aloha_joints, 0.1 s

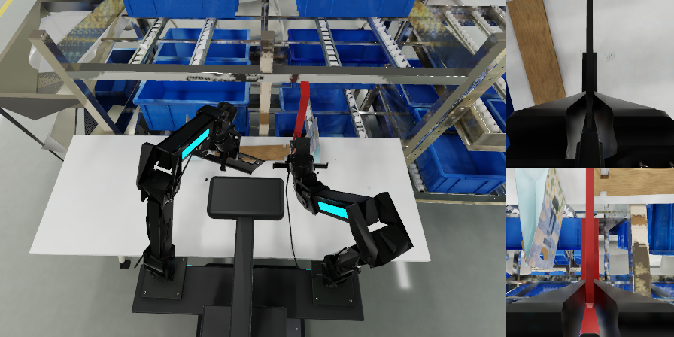R joints 25 86 28 30 23 9, 378 -153 181, 89 0 -46, 0 100 0, 5. L joints -20 117 91 -56 15 -103, 376 58 146, 2 -27 -96, -99 15 -6, 5. Camera -115 -28 1004, 46 3 -89, 3 -100 -1
[-0.349, 2.040, 1.593, -0.976, 0.267, -1.794, 0.06, 0.439, 1.505, 0.495, 0.522, 0.395, 0.163, 0.06]

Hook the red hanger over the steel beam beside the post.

[-0.371, 2.012, 1.630, -1.051, 0.141, -1.650, 0.00, 0.439, 1.505, 0.495, 0.522, 0.395, 0.163, 0.00]
